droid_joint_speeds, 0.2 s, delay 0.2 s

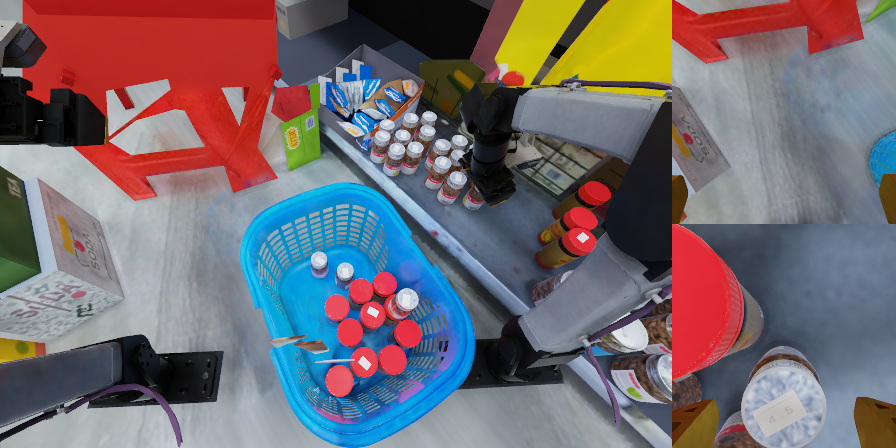R joints 4 106 75 -55 25 78, 355 -356 203, 10 -41 -90, -97 -25 0, 66. L joints 12 77 98 -83 6 11, 277 351 435, 47 0 -88, -2 -100 -1, 93. Camera -13 8 694, 49 -4 -87, -4 -100 2

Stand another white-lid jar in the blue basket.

[0.00, 0.00, 0.01, 0.00, 0.00, 0.00, 0.29, 0.00, 0.00, 0.00, 0.00, 0.00, 0.00, 0.00]
